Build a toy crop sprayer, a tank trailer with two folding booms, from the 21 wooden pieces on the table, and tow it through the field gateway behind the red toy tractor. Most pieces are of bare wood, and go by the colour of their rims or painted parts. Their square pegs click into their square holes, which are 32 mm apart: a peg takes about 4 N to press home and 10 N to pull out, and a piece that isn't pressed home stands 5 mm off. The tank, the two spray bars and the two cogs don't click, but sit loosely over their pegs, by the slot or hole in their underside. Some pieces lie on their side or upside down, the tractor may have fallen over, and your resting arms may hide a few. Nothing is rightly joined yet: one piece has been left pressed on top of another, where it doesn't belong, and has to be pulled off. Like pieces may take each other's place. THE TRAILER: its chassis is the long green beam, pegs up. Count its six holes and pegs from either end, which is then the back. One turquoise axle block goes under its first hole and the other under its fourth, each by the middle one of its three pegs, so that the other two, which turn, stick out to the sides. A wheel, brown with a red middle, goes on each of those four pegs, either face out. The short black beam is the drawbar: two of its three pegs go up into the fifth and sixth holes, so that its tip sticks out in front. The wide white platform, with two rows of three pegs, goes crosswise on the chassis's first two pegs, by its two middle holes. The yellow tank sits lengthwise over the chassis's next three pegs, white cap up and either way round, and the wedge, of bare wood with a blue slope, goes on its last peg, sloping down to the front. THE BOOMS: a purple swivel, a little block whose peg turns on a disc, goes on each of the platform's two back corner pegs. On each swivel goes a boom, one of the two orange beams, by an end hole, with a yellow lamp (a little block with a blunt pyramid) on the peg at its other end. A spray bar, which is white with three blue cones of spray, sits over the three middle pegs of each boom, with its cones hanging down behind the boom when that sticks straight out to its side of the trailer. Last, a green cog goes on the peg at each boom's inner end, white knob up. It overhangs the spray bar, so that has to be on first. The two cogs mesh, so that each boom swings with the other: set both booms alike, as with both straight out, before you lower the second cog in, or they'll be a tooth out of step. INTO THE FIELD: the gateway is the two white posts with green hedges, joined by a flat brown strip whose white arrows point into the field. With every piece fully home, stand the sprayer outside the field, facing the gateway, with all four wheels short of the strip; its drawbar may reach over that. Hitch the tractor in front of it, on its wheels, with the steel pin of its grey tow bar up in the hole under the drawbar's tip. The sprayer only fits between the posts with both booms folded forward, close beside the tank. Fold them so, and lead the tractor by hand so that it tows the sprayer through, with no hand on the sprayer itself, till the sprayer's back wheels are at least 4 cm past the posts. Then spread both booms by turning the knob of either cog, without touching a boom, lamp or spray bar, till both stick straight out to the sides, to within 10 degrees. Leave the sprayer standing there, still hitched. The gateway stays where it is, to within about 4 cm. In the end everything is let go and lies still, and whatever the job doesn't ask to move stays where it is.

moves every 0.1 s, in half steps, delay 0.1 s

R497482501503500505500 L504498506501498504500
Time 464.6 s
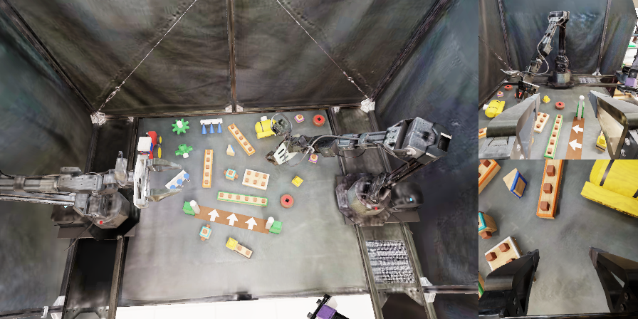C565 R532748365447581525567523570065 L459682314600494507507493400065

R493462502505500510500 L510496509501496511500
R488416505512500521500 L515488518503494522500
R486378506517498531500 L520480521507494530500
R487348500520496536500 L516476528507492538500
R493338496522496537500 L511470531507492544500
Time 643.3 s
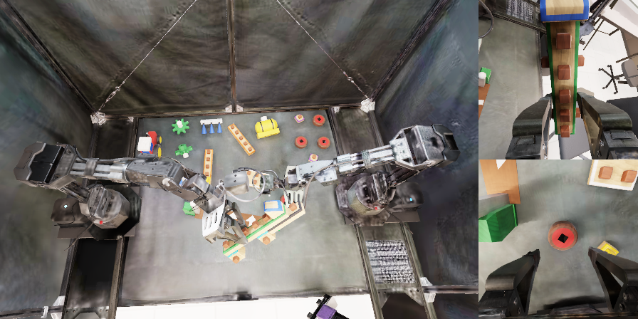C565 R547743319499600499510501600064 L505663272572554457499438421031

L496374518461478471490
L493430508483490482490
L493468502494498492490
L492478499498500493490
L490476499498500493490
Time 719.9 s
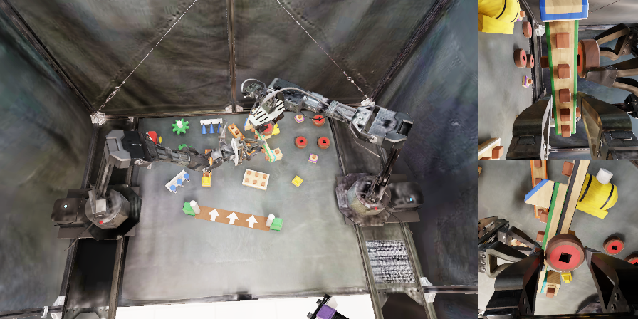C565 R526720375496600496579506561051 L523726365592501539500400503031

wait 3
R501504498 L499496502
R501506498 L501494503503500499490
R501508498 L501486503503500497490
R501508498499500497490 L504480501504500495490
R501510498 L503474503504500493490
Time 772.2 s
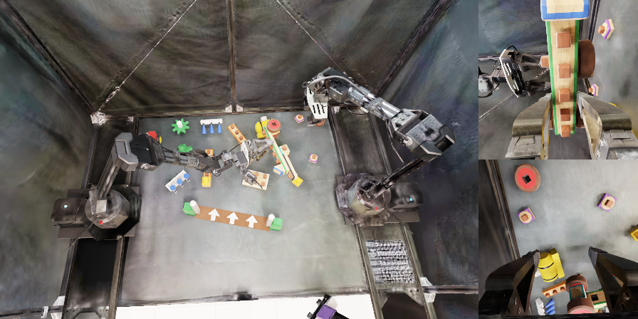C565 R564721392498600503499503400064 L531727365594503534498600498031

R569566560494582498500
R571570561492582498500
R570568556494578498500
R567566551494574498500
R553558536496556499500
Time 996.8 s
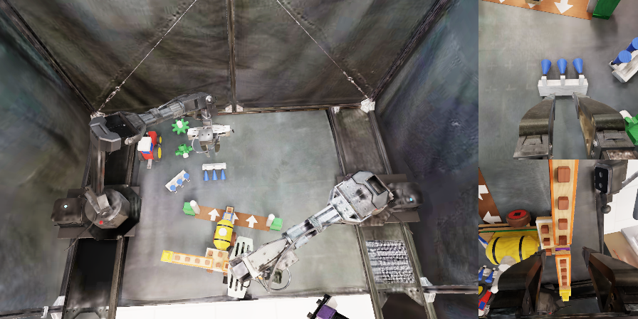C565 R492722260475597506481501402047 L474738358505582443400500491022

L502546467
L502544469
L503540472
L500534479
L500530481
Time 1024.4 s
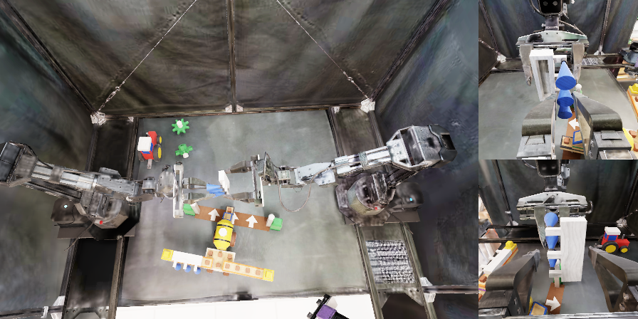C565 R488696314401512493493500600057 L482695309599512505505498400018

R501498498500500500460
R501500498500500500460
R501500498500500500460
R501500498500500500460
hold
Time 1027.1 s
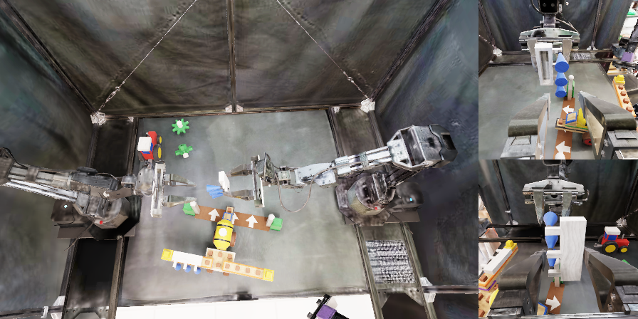C565 R489696314401513493493499600046 L467693307598519499501494400036

R505512451488492473490 L439532488493512548500
R511514426483490463490 L440528489494510551500
R520520406483488450490 L438528497500508557500
R527520397480490445490 L437530499502508564500
R531524397482492439490 L433530499504506573500
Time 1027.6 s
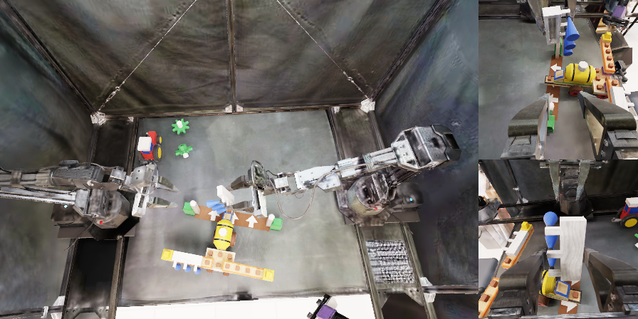C565 R491701302409538486490513599046 L453699304584554489494488401036

R533522399488494439490 L433530499506506578500
R533524399493496437490 L432528501511506583500
R533528399496498436490 L431524499511506588500
R535528400502500435490 L440516497517508583500
R534526402504502436490 L446510499519506578500
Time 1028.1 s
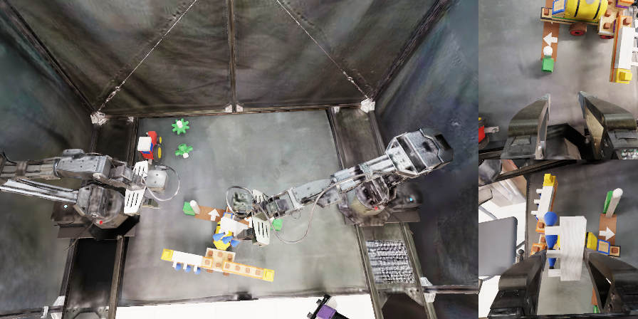C565 R499706280437575479498525597046 L439705304537592491498492400036

R534524402509504440490 L460502500517506558500
R533522404511504440490 L472500501514504542500
R532518407515506448490 L485498499508502521500
R530516415515506452490 L492498498503502509500
R525514424517506461490 L496498499
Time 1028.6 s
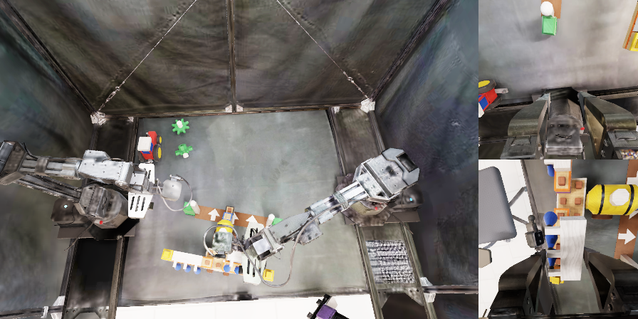C565 R506711260475596487512516598046 L433706304503600500496500400036

R519514428517506468490
R512516437515506473490
R503520444513504479490
R493526462508502488490
R487530475
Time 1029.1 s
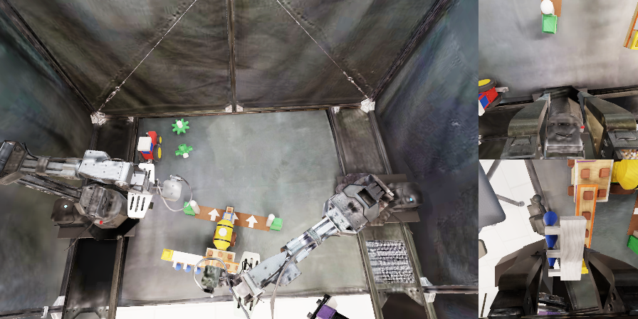C565 R508717245498600499518502598046 L433706304502600500496501400036

R492524485
R499518496
R503506499
R506496500
R509486499
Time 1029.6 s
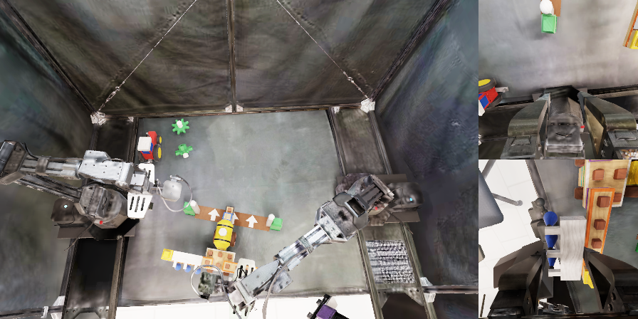C565 R506724243499600500519500598046 L433706304502600500496501400036

R506484502
R509484499
R506482500
R504480499
R504484499
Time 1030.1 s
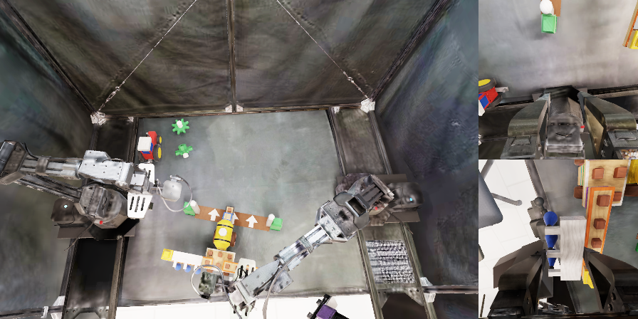C565 R506724243499600500519500598046 L433706304502600500496501400036

R501490498
hold
hold
hold
R501500509
R501500517
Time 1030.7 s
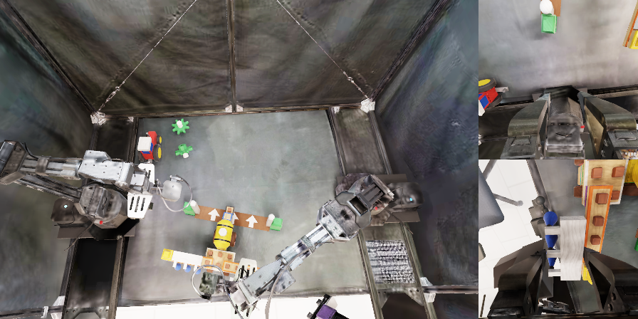C565 R507723243499600500519500598046 L433706304502600500496501400036

R501500530
R502502540
R502504551
R501508555
R499516542
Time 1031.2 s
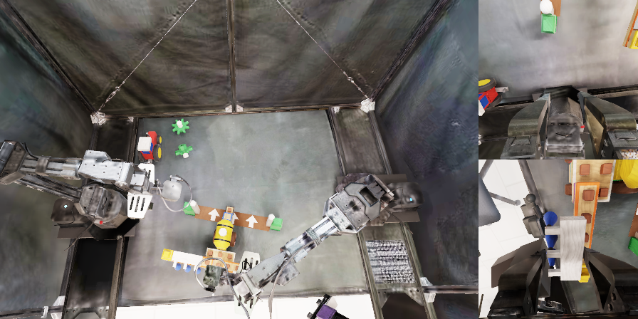C565 R509722249498600500518501598046 L433706304502600500496501400036

R500524525
R499524515
R498524512
R499516510
R498512508
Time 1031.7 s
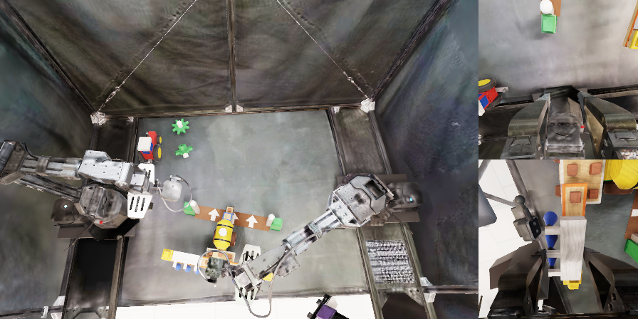C565 R509726252498600500519501598046 L433706304502600500496501400036

R496504507
R498506508
R496504507
R496504507
R498504506
R496504505
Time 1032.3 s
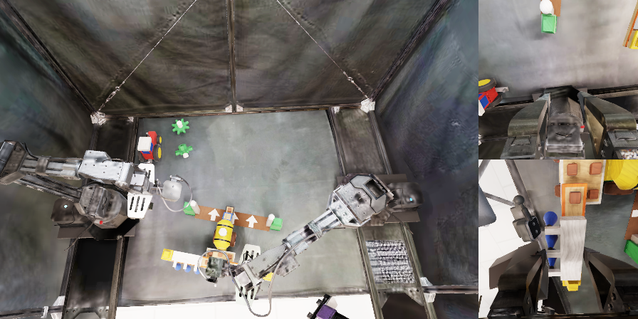C565 R509726253498600500518501598046 L433706304502600500496501400036

R499504504
R501504503
hold
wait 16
R501502503
R503502505
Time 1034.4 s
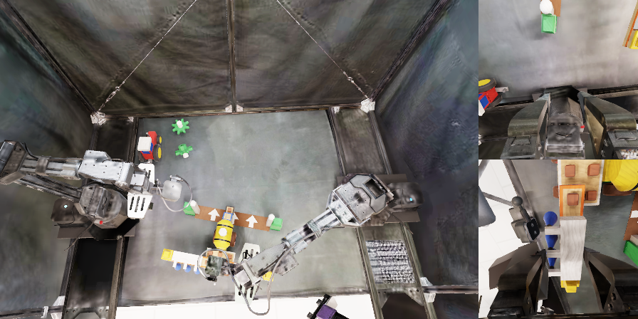C565 R509727253499600500519501598046 L433706304502600500496501400036

R503504503
hold
R500496500
R497494501
R500496500
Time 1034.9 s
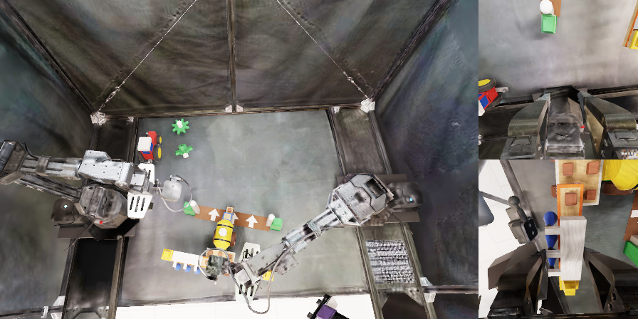C565 R509728254499600500519500598046 L433706304502600500496501400036

hold
hold
R498498499
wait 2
R500504500499500497490
R499502502
R500506500
R500506500
R499506497
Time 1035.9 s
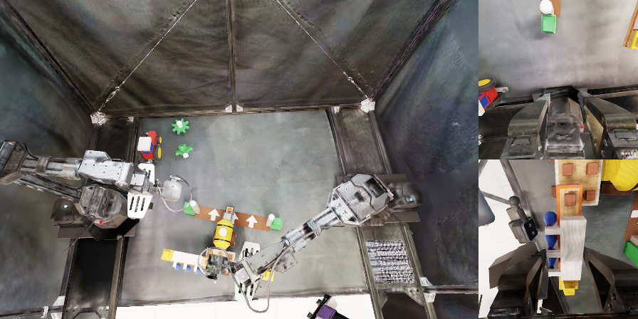C565 R509728254499600499519501598046 L433706304502600500496501400036

R499506497
R499506497
R501506498
R501506498
R501506498
R501506498
R500508500
R501506498
R499506502
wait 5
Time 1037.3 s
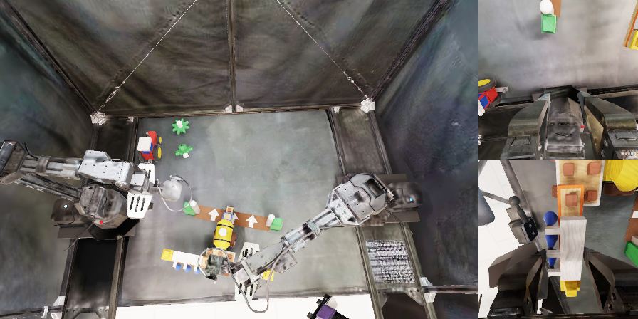C565 R509729254500600499519501598046 L433706304502600500496501400036

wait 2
R500502500
R499504502500498500490
R499508502
R500508500
R500506500
R499504502
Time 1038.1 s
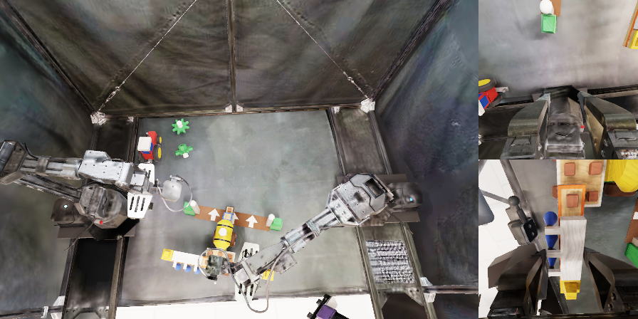C565 R509730254500600499518501598046 L433706304502600500496501400036

hold
hold
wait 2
R500500500500500500517 L512502508500504500509
R499500502500500500517 L523504520500510500509
R500500500500500500515 L547510551500524500505
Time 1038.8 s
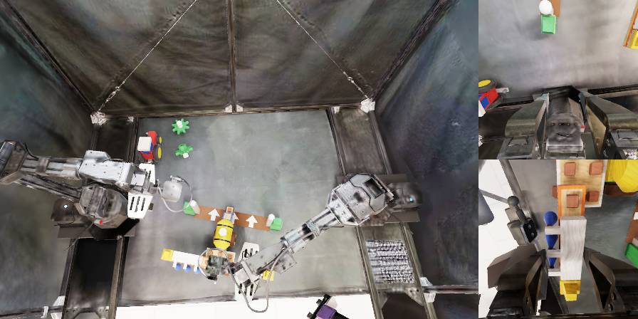C565 R509730254500600499518501598053 L433706305502600500494501400042

L566512576500532500500
R500488500 L575518604500538500500
R502478501 L576524621500542500500
R500458500 L564530634500540500500
R497442495 L553532641498540499500
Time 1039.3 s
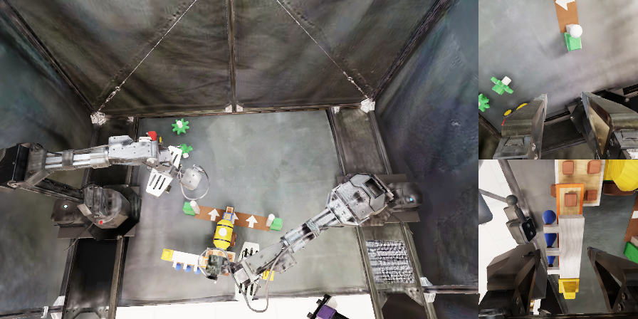C565 R510729255501600500518500598061 L447710324501600500464500407045

R497442497 L537534645499540497500
R496448499 L526536647499538497500
R499468497 L509540646501536498500
R496478499 L499540645499536497500
R497486497 L485542644501536498500
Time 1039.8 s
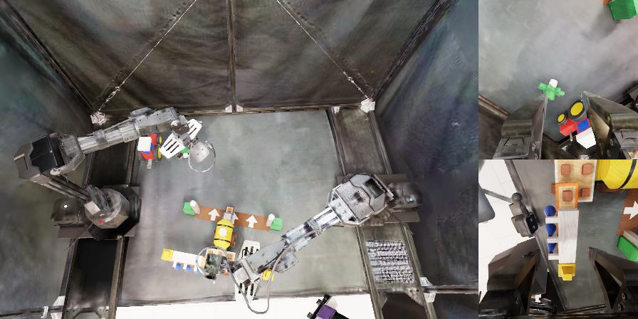C565 R510721255501600500518500598061 L453719355501600499435500424045

R497488497 L473544643501534498500
R497490497 L459544638499532497500
R497488497 L447546636501532498500
R499492497 L441544624501528498500
R501494498 L441540609501526498500
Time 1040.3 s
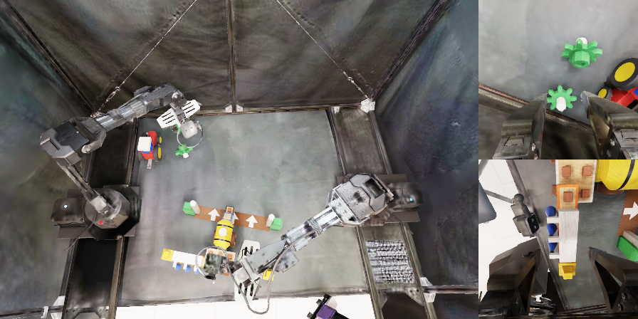C565 R509720254500600499518501598061 L445730385501600499416500446045

R498494499 L451528579501520498500
R498496499 L463518557501514498500
L479506531501506498500
L491498514
L498494508
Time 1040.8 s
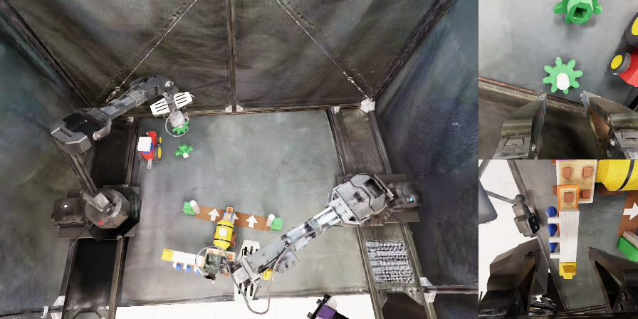C565 R509720254500600499518501598061 L437736399501600499410500457045

L497494503
L496492505
L497494503
L496496501
hold
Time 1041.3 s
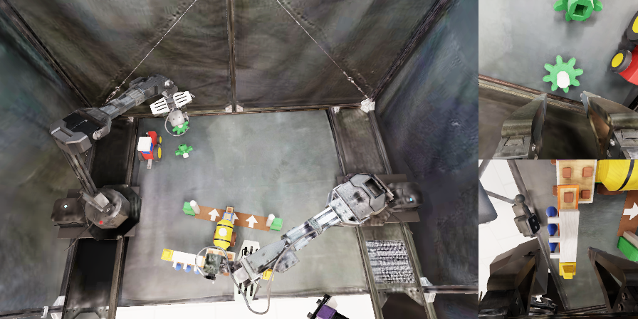C565 R509720254500600499518501598061 L437736400501600499410501457045

L500496500
L500496500
hold
L500496500
hold
L500496500
L500496500
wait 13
L500514500
L501528498
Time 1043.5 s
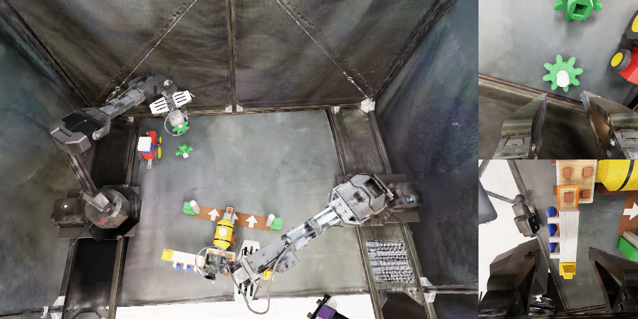C565 R509720254500600499518501598061 L437735400502600499410501457045

L499556496
L496580492
L496580492
L494566492
L496544494
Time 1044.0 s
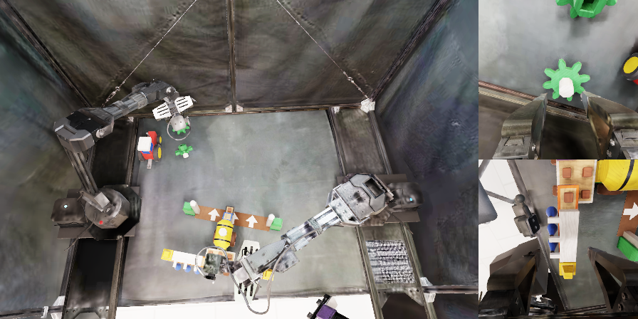C565 R509720254500600499518501598061 L437744400503600501410503457045

L496530492495500503500
L494520492
L494518492495500503500
L492518491495500503500
L494518492495500503500
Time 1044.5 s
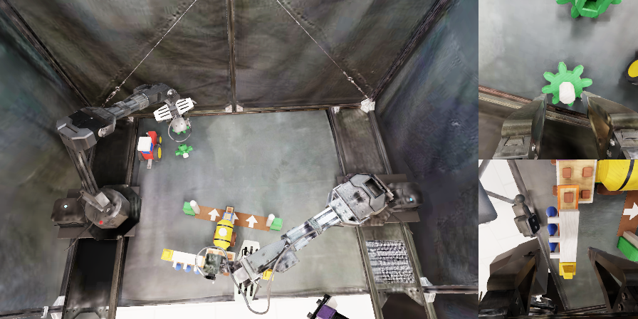C565 R509720254500600499518501598061 L438747400503600501410503457045

L494514494
L497508495
hold
hold
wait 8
L500500500500500500460
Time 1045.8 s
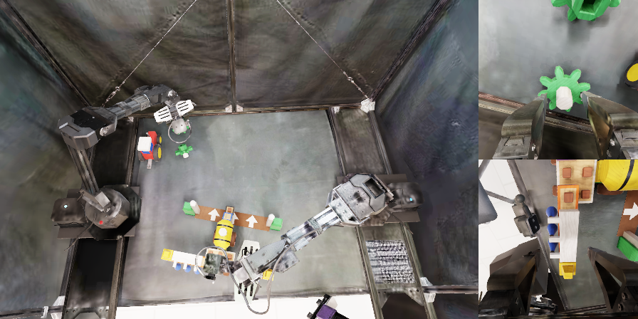C565 R509720254500600499518501598061 L437749400502600499410501457045

L500500500500502500460
L500500500500500500469
L498502499500500500481
L500500500500500500481
L500500500500500500481
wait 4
R516498490500492500500 L500486500
R533494481500482500500 L499470502
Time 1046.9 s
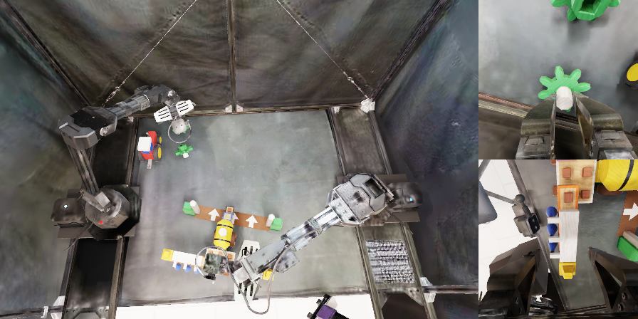C565 R509720254500600499517501598061 L437749399502600499410501457019

R569484468500464500500 L521446486502504501490
R600478450500448500500 L543424478504506499490
R626478448500436500500 L577410449506510496490
R641484453500430500500 L601406421506514496490
R648490470502428501500 L608406400506518496490
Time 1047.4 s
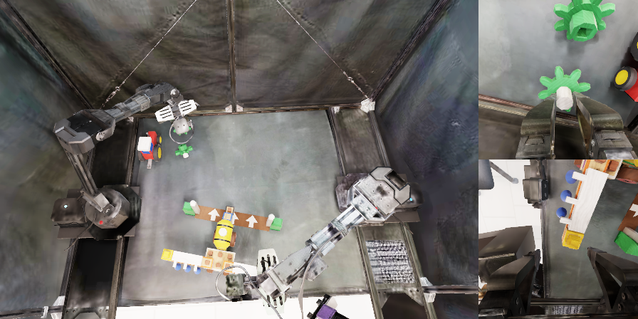C565 R526715248500600499484501599061 L442740392500600496408498460019

R652496480503428499500 L603408390506518496490
R651502494503428499500 L588410384506518496490
R649512506503428499500 L579410380504516495490
R639520518501430498500 L569408373504518495490
R631524525503434499500 L560408368504518495490
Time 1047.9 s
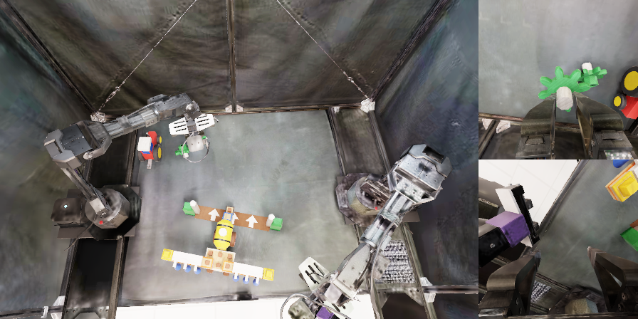C565 R558713247499600498434501575061 L461725367499600497404498472019

R599526526503452499500 L546410364504518493490
R574526520503464497500 L535412360504518495490
R538520512503482497500 L536426356502518494490
R519518506505492497500 L539440353502520494490
R510518501505496497500 L549462348502520494490
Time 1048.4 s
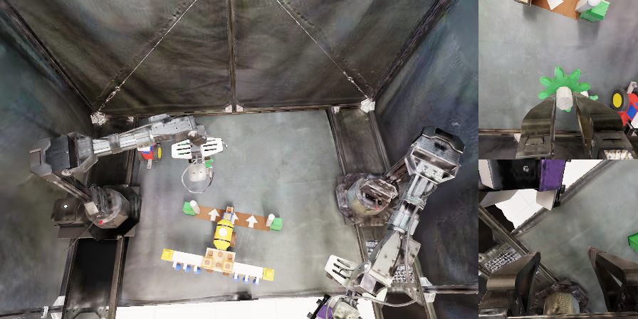C565 R574714252499600498415500553061 L469710337499600498401498484019

R509516499 L556480346502520494490
R509516499 L551494342500520494490
R506518500 L545502342499520496490
R504514499 L531504340499520496490
R504512499 L522504335499520496490
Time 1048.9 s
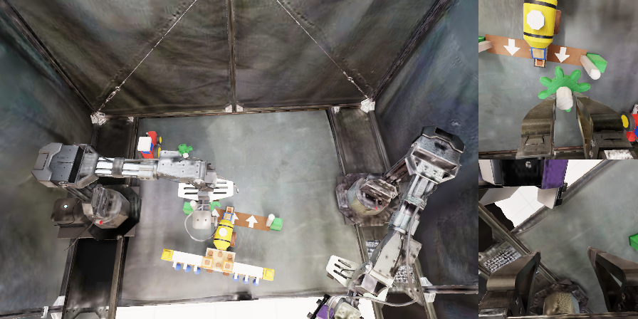C565 R575715252499600498415500552061 L478709305500600498400500498019

R503506499 L508502332499520496490
R503504499 L499504334499520496490
L490504350497518495490
L485502365497516495490
L487510410497510497490
